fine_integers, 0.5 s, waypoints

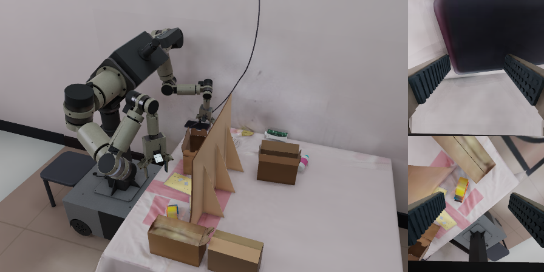R 329 -438 382, -1 -1 -100, -69 -72 2, 76. L 193 522 17, -17 36 -92, -99 -3 17, 66. Camera 886 -1413 1325, -28 78 -56, 94 34 0
32921,-43849,38220,28988,-11634,-114,7560,19302,52225,1681,-20854,20848,5729,6556

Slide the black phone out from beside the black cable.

32921,-43849,38221,28988,-11634,-114,7560,18405,52195,2805,-21031,20708,5752,7560
